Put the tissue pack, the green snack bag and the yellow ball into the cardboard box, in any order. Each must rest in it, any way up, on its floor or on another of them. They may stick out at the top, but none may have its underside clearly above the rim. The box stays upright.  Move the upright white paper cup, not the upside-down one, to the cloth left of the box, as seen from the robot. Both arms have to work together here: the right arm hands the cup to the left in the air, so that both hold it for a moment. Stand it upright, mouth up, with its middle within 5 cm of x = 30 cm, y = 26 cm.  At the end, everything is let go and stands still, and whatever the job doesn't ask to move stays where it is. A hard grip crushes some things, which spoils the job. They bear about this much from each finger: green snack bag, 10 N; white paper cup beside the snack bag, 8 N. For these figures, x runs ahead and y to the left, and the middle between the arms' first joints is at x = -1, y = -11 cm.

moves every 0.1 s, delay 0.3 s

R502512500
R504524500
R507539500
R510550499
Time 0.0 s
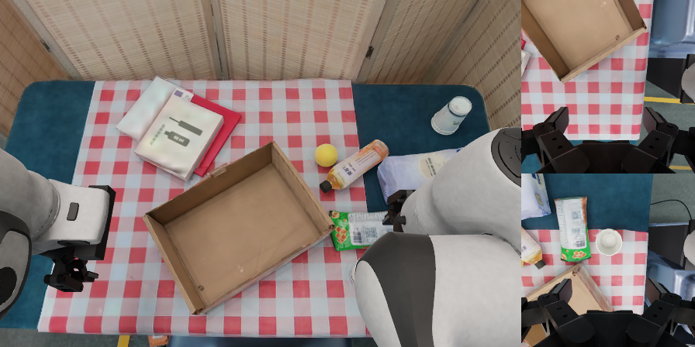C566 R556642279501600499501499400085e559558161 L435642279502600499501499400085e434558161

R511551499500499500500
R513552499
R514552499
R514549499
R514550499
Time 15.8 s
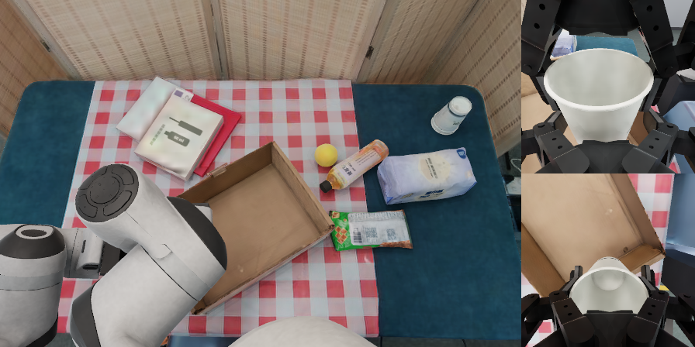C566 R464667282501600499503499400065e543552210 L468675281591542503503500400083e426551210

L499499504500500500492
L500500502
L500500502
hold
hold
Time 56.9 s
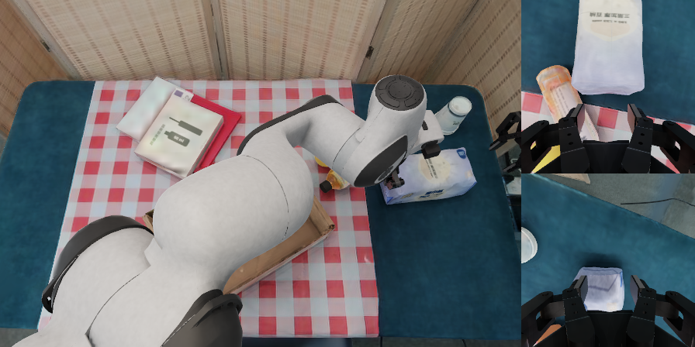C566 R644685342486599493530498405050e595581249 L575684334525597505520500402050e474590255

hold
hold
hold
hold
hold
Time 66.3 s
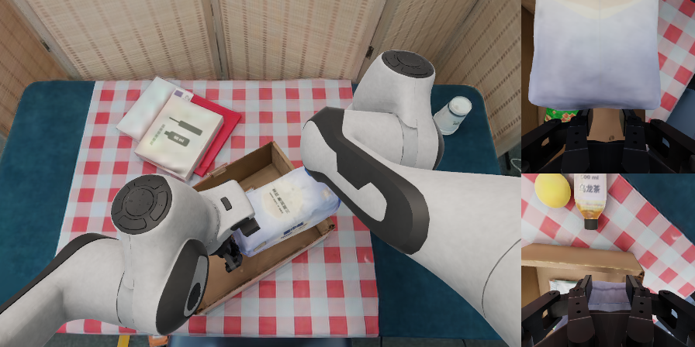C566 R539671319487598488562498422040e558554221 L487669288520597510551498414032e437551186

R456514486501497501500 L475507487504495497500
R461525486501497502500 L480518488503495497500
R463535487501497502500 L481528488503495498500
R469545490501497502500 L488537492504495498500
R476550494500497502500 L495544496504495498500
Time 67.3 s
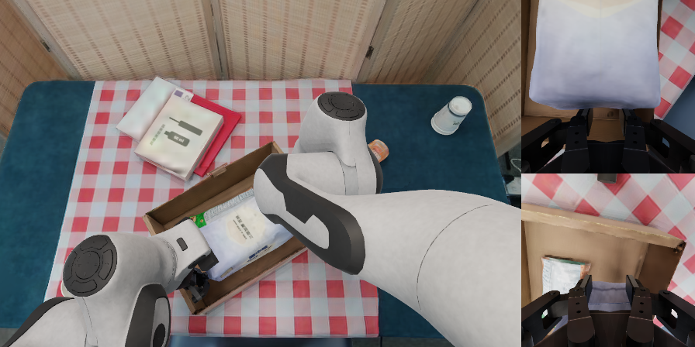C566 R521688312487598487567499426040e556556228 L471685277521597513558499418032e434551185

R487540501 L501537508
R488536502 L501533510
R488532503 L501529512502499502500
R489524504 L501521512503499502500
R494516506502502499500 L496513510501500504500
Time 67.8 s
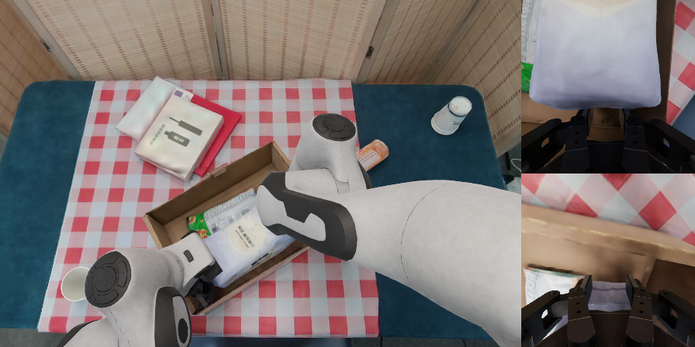C566 R521701311487598486569499427040e557560237 L472698275522597513559497419032e438550202

R497510507503504498500 L493506508500501505500
R500505509504505497500 L490501507499500506500
R499504509504504497500 L491499505500498504500
R500504508504504498500 L489500500499498504500
R502503508504504498500 L487500496499498504500
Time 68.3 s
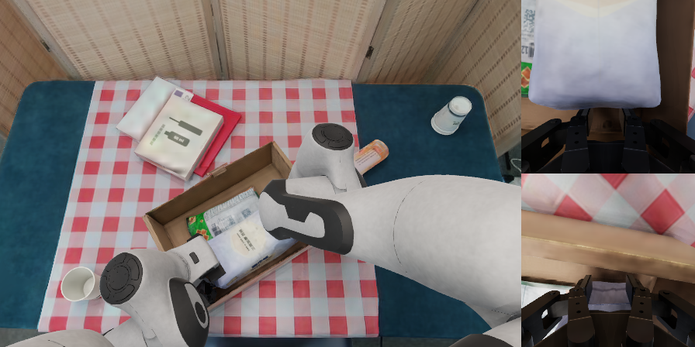C566 R521706311487598486567498425040e557563241 L472703276520597512557498418032e444552211

R504503509505504497500 L485500493498498504500
R506503510505504497500 L484500491498497504500
R507502511506504497500 L484500489497497503500
R506501511505503497500 L486500488498497502500
R506501511505501498500 L488500487498497501500
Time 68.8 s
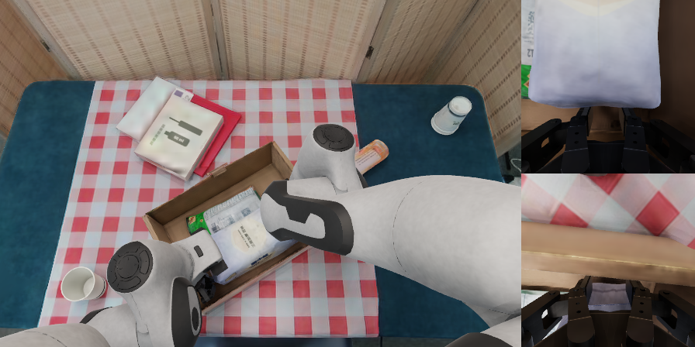C566 R523707311488599487562497422040e557563241 L471703278516598511555500416032e443552212

R505500510505500498500 L490500487499497501500
R504500510505500498500 L490501486499497501500
R504500510505500498500 L490501487499497501500
R504500510505500498500 L489501487499497501500
R504500508504500499500 L490500489
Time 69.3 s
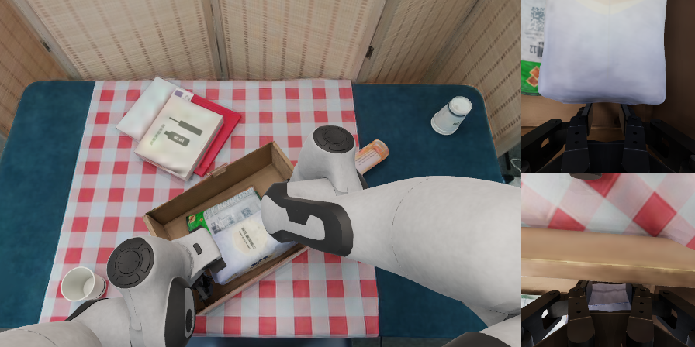C566 R523707311489599488560497420040e557563241 L470703278514599510555501416032e442551211

R503500505 L494499493
R502500502 L497499497
hold
hold
L501501502
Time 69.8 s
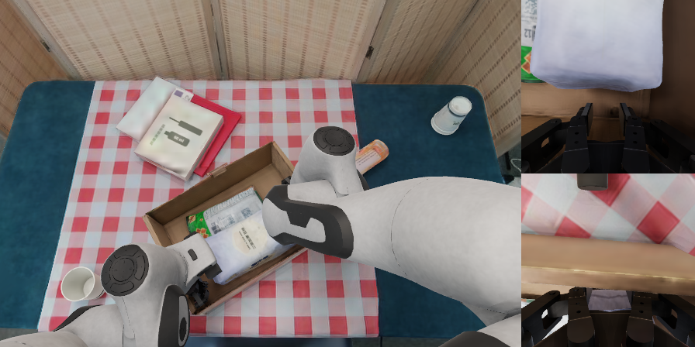C566 R524707314490599492560500420040e557563241 L467703275513599509557500418032e441551210

L501501502
L501501502
L501501502
L500501502
L500501502
L500501502
L500501502
R500490500 L500492502
R500480500 L500483502
R500460500 L500464501
R499443497 L500447498
R499428497 L497431497
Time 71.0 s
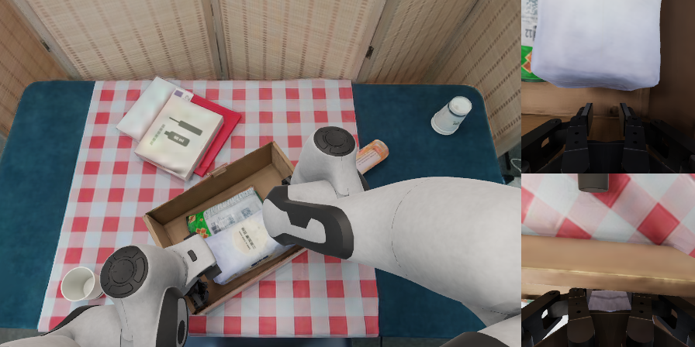C566 R524706315490599494560501420040e556562238 L467702275512599510557501418032e439551205

R499419498 L494421496
R503432504498503501500 L486427496501503500500
R506449509498506501500 L478436495500506501500
R505469510497508502500 L478453494500507501500
R504486511496512502500 L471464495499511502500
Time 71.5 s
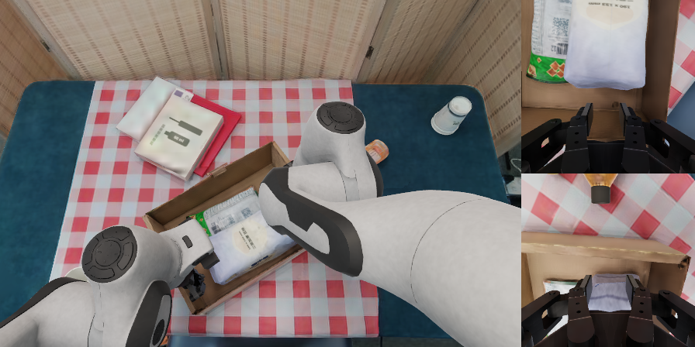C566 R525687316492600495558500419040e555556228 L467685277512599508556500417032e433551188

R503494512496516502500 L466471497498516503500e498511471
R503498512496516502500 L465474498497518503500e500508479
R504500515496517502500 L462474500497519502500
R505501519496517501500 L461473500497519502500
R506503521496517501500 L461473500497519502500
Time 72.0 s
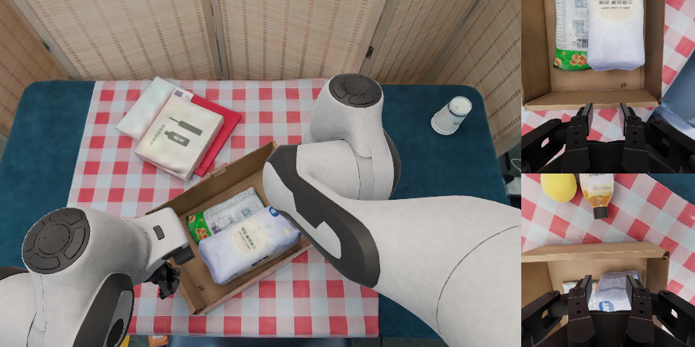C566 R528675320493600498545501411040e555554221 L456668278508599508547503412032e429555168

R507504524496517500500 L461473500497520502500
R508505525496518500500 L461472500497521502500
R508505525496517500500 L462473500496520502500
R509506525496517500500 L462473500496520502500
R509506525496517499500 L461473500496520502500
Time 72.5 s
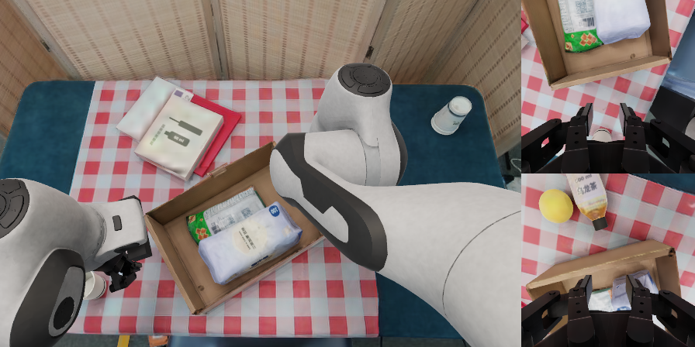C566 R531674326493600500524501403040e556555224 L440659280504600505528503404032e429557164

R509506525496517499500 L462473500496520502500
R509506528496520499500 L474481499497516501500
R510506531496522499500 L487488497497511499500
R511506533496524498500 L498495496497508499500
R512507535496525498500 L502499495497506498500
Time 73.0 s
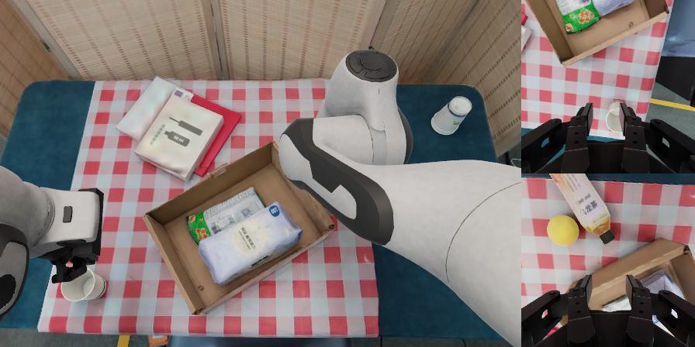C566 R535675333494600501500501400040e557557230 L425650282499600502509503400032e429557164

R512507535496525498500 L502499495497505498500
R512508536496526498500 L502499495497505498500
R510509533496526498500 L502499496498504498500
R509510530496526498500 L503499498499502498500
R508513527496524498500 L503499500
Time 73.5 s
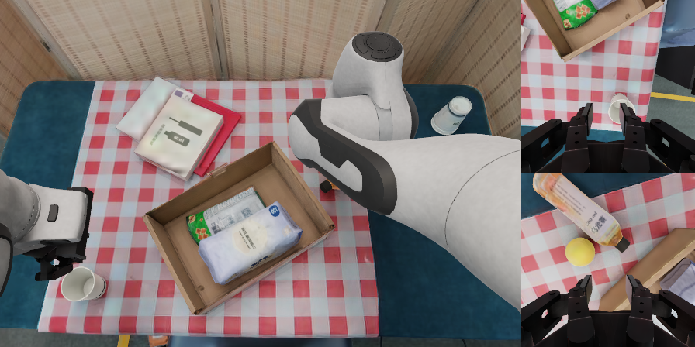C566 R540675343497600502471501404040e558560236 L424649281498600501505502400032e428557164

R508516526496523498500 L504499500
R506523522497516499500 L504500500
R504527518497509499500 L503500500
R502528514497504500500 L502500500
R501526513
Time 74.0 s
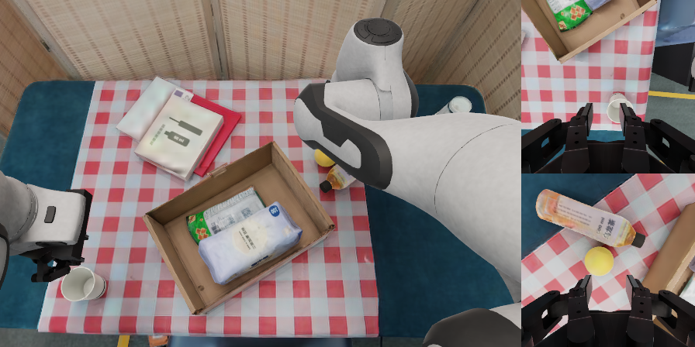C566 R545678351500600502442502418040e558564243 L424649281499600500502500400032e428557164

R500522513
R500518513
R500516512
R500515512
R500515512
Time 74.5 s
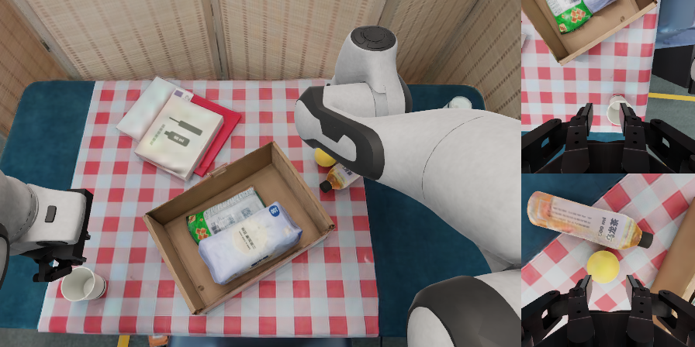C566 R546686353500600500438500422040e558568248 L424649281500600500503500400032e428557164

R500515512
R499513511
R499510510
R499508509
R499506509
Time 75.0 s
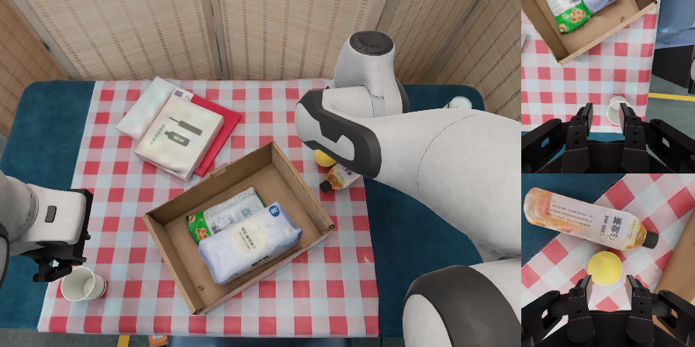C566 R546689354500600500438500422040e558570250 L424649281500600500503500400032e428557164

R499506509
R499506509
R500506508
R500505506
R500503503
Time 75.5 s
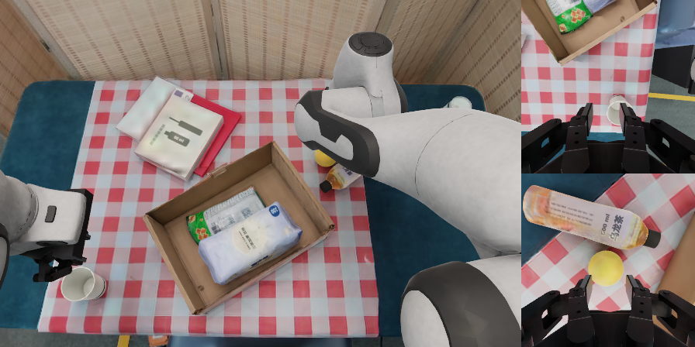C566 R546690355500600500438500422040e558571251 L424649281500600500503500400032e428557164

hold
hold
R500497498
R500497498
R500498497
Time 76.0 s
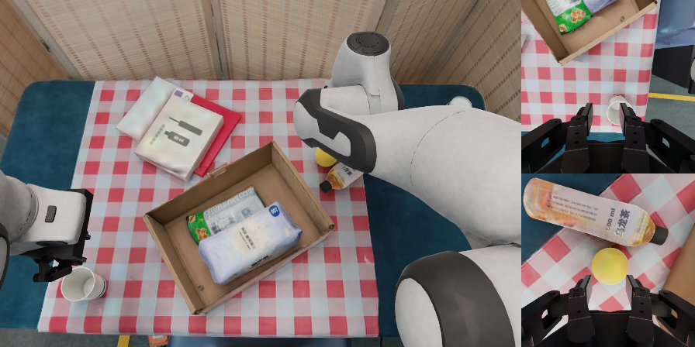C566 R546692357500600500438500422040e558573253 L424649281500600500503500400032e428557164

R501498497
R501498497
R501498497
R501498497
R500509497499500499540
R500520496499500499540
R500532496499500500540
R499538498500500500533
R500539501501500500524
R499530503502500500515
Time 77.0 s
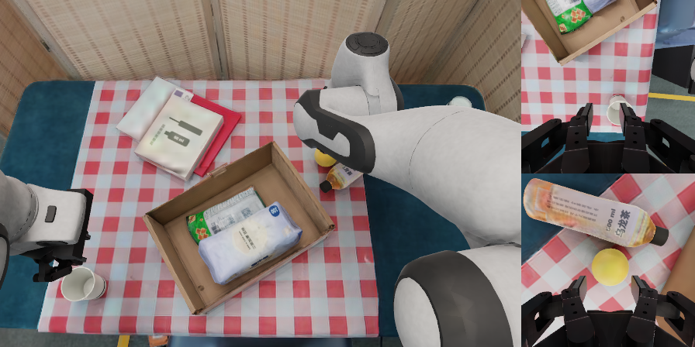C566 R546693356500600499438499422056e558573254 L424649281500600500503500400032e428557164

R499525504502500501506
R498520505
R499518505
R499517505
R499517505
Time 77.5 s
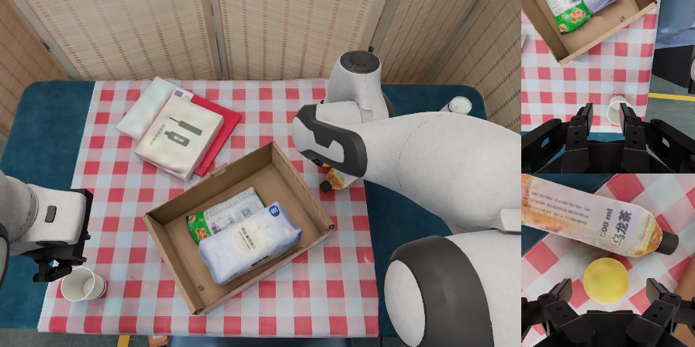C566 R546703355501600497438498421085e558577257 L424649281500600500503500400032e428557164

R499517506
R499517506
R499516506
R499513506
R498510506
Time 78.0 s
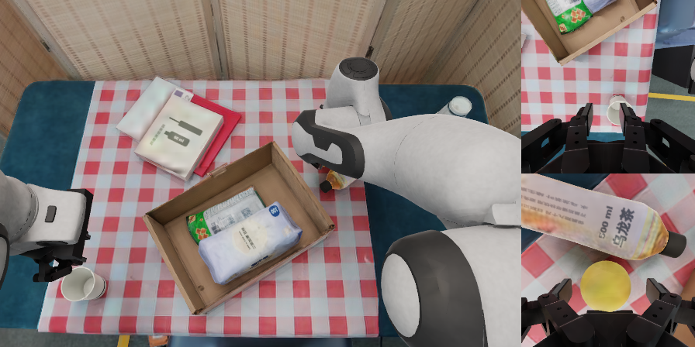C566 R546708355500600497438498421085e558579259 L424649281500600500503500400032e428557164

R498508507
R498506507
R499506507
R499506507
R499506505
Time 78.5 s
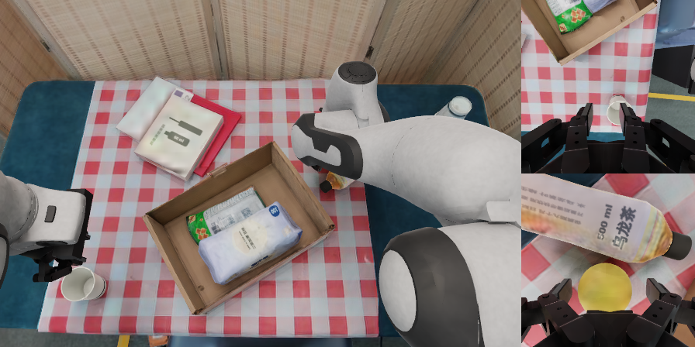C566 R546710354500600497438498421085e558580260 L424649281500600500503500400032e428557164

R500505504
R500503503
R500501502
hold
hold
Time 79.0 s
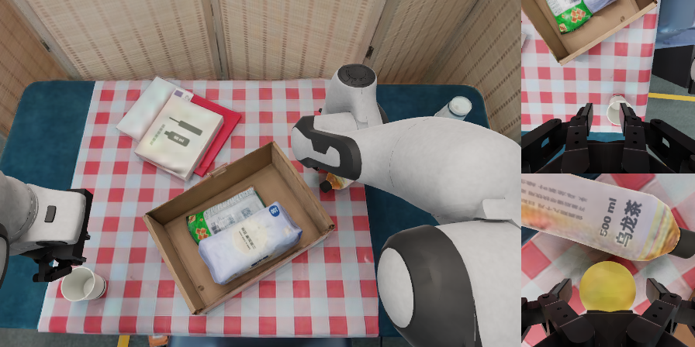C566 R546711356500600499438499421085e558581261 L424649281500600500503500400032e428557164

hold
hold
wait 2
R500499499500500500460
R500499499500500500460
R500499499500500500460
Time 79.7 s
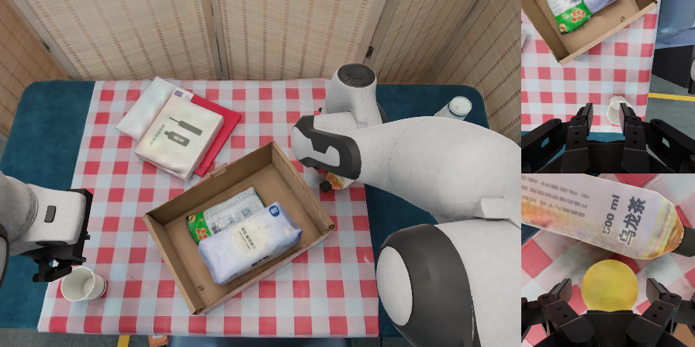C566 R546711356500600499438499421085e558581261 L424649281500600500503500400032e428557164

R500499499500500500460
R500499499500500499467
R500500499500500500473
R500500499500500500474
R500500499500500500474
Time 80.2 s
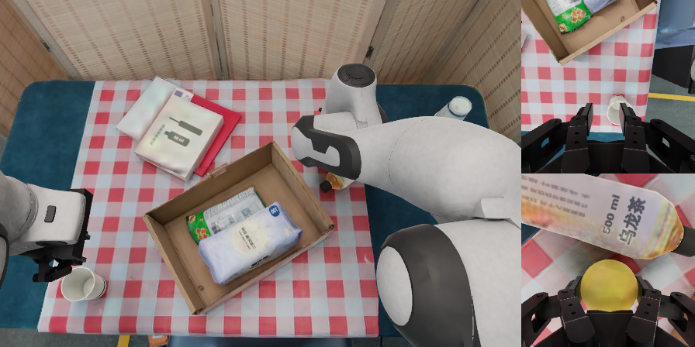C566 R546711356500600500438500421057e558581261 L424649281500600500503500400032e428557164

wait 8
R500485499
R500470499
R500448498
R500429496
R499418493
R496413491
R487424485498497501490
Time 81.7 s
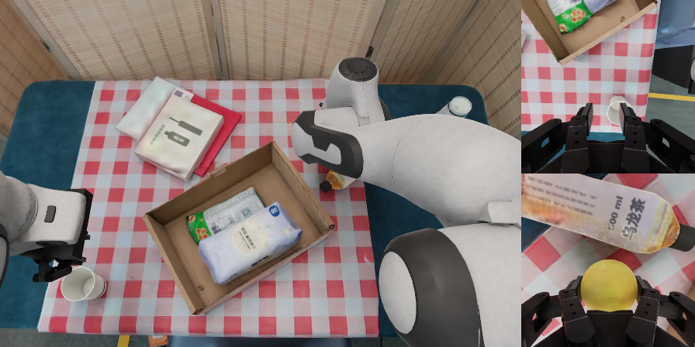C566 R546702358501600501438501421055e558577257 L424649281500600500503500400032e428557164

R478437481497493502490
R473459478497486503490
R473476477496479503490
R474488476496475503490
R475493476496474503490
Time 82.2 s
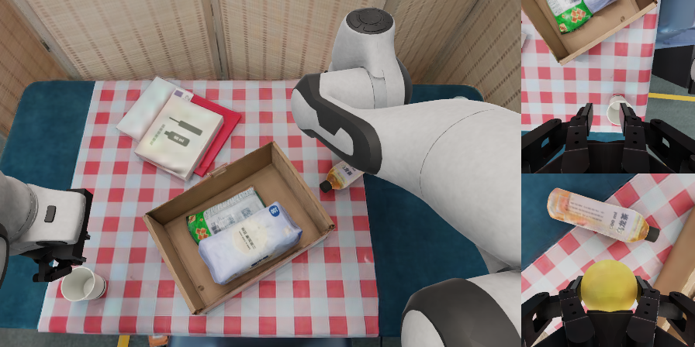C566 R543675357503600502442504418055e557567247 L424649281500600500503500400032e428557164

R474495475497473502490
R472494475497472502490
R470494474498472502490
R470494475498471502490
R470494475499471502490
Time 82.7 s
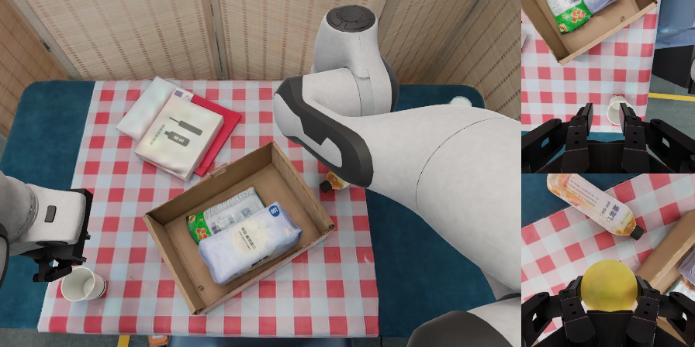C566 R534674351502600501470501405055e555564242 L424649281500600500503500400032e428557164

R471494476499471501490
R472495476500472501490
R472495477500472501490
R473496478500471501490
R474496480501471501490
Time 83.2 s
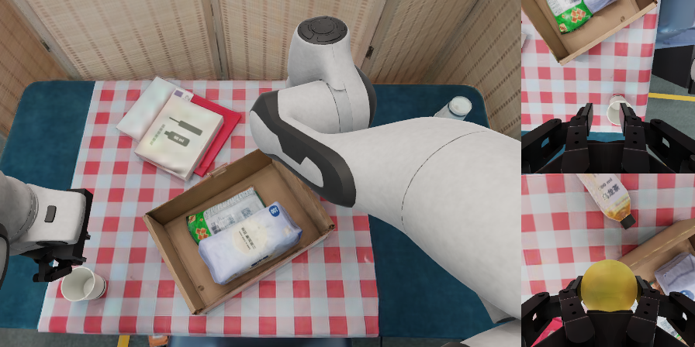C566 R523673343501600499503499400055e553562239 L424649281500600500503500400032e428557164

R478499482501471501490
R481501484501471501490
R483514485501475500490
R483525486501480500490
R489537490500486500490
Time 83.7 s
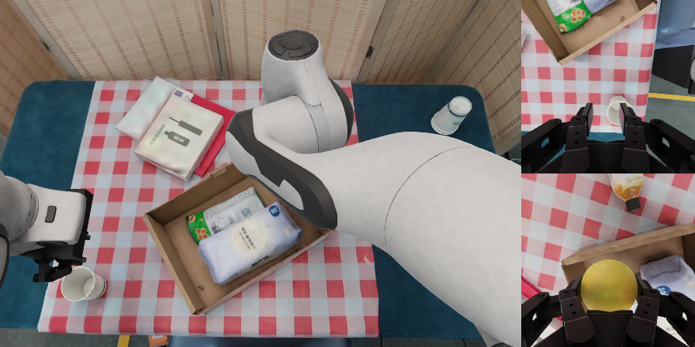C566 R513673337500600499533499406055e552561237 L424649281500600500503500400032e428557164

R494546495500491501490
R499551501500495501490
R501538504500496501490
R502538506
R502535507
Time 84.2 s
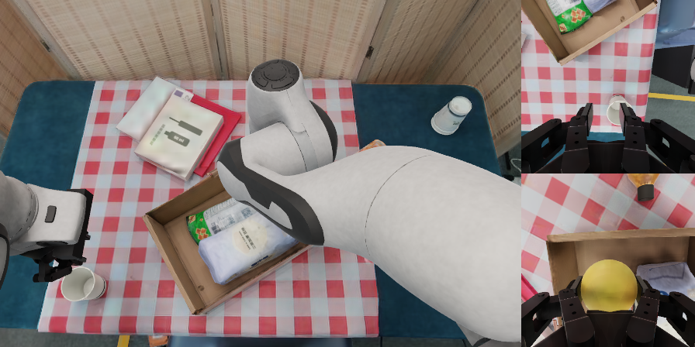C566 R509684332501600500550499413055e551562238 L424649281500600500503500400032e428557164

R502534507
R501532506
R500523506
R498519505
R497515506
